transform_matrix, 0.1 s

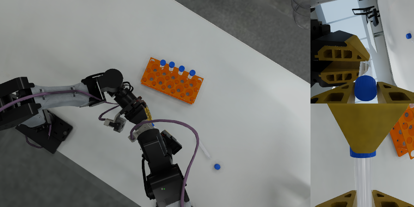R 191 -87 186, 35 21 -91, 93 -22 31, 13. L 205 -30 183, -24 -97 -6, 23 0 -97, 20. Camera 211 -50 971, 8 5 -100, 55 -84 0
right matrix: 0.137 0.926 0.352 0.191 0.952 -0.222 0.213 -0.087 0.275 0.306 -0.911 0.186; gripper: 0.013
left matrix: -0.944 0.226 -0.242 0.205 0.249 0.004 -0.968 -0.030 -0.218 -0.974 -0.060 0.183; gripper: 0.020

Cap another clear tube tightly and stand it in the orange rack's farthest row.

right matrix: -0.031 0.946 0.322 0.200 0.976 -0.041 0.213 -0.090 0.215 0.321 -0.923 0.188; gripper: 0.000
left matrix: -0.941 0.229 -0.249 0.204 0.255 -0.003 -0.967 -0.030 -0.222 -0.974 -0.055 0.186; gripper: 0.018
